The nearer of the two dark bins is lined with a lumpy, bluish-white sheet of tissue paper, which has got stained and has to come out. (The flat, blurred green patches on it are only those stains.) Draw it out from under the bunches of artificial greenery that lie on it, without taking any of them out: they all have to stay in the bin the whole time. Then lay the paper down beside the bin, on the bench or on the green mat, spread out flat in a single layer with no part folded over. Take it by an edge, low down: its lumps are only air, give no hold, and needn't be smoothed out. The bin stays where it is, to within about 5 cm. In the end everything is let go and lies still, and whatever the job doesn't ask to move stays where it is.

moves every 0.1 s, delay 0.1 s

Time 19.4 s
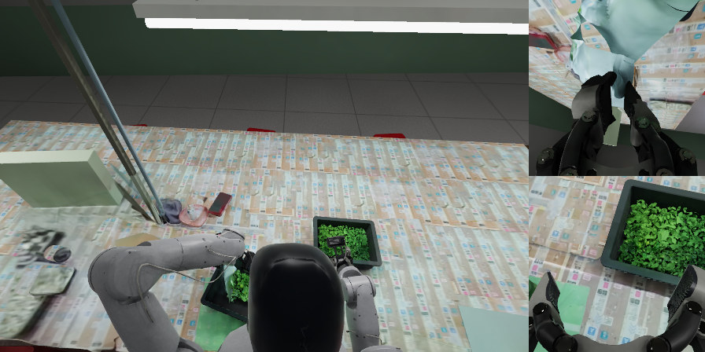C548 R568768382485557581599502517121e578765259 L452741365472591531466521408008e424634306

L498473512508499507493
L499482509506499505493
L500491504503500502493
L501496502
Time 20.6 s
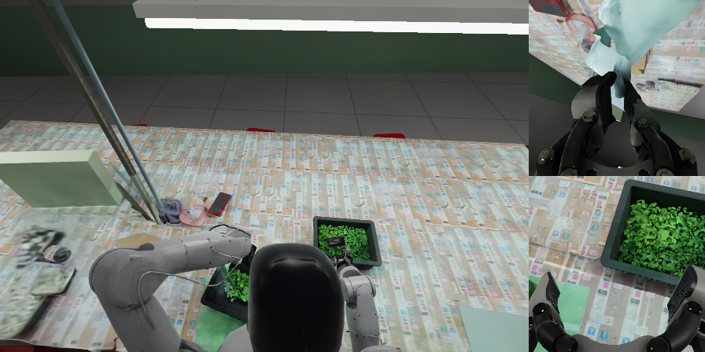C548 R568768382485557581599502517121e578765259 L451731370463583541465528411008e427631303

hold
hold
hold
hold
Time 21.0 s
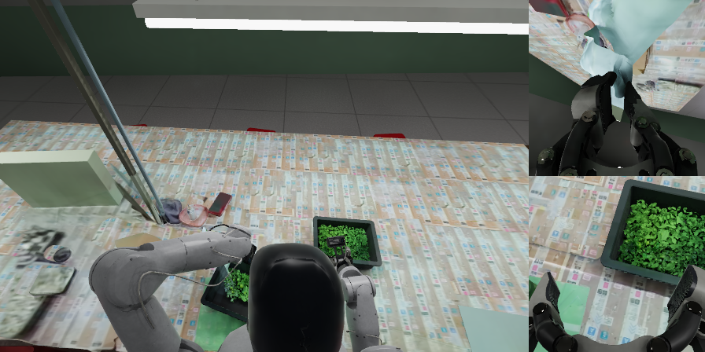C548 R568768382485557581599502517121e578765259 L451731370463583541465528411008e427631303

hold
hold
hold
hold
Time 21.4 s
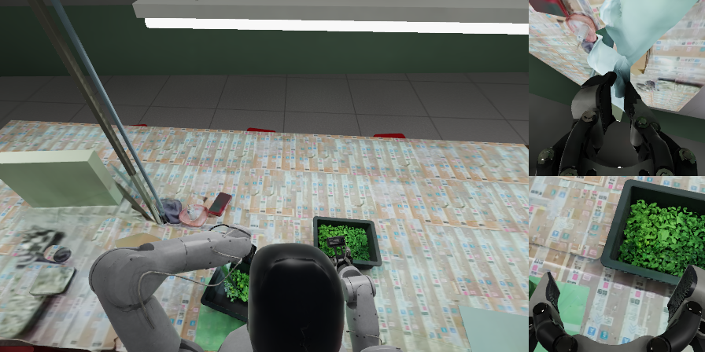C548 R568768382485557581599502517121e578765259 L451731370463583541465528411008e427631303

hold
hold
hold
hold
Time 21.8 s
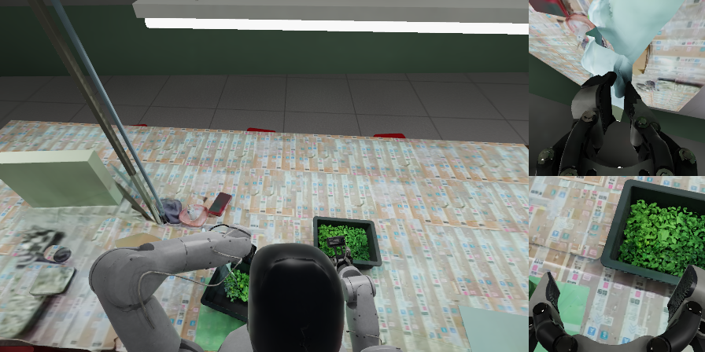C548 R568768382485557581599502517121e578765259 L451731370463583541465528411008e427631303

hold
hold
hold
hold
